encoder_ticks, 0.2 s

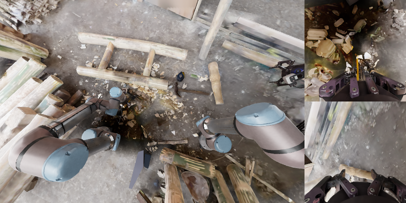R joints 34 -90 91 -94 -70 206, 466 -761 325, 31 17 -94, -94 -12 -33, 88. L joints -100 -88 -142 -40 90 -336, 305 283 7, -1 0 -100, 54 84 0, 20. Camera 82 7 969, 25 3 -97, 5 -100 -2
2430,1023,3089,983,1256,4396,88,912,1044,427,1594,3076,-1778,20

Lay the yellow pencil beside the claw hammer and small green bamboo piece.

2430,1023,3089,983,1256,4396,88,911,1038,424,1603,3076,-1779,20
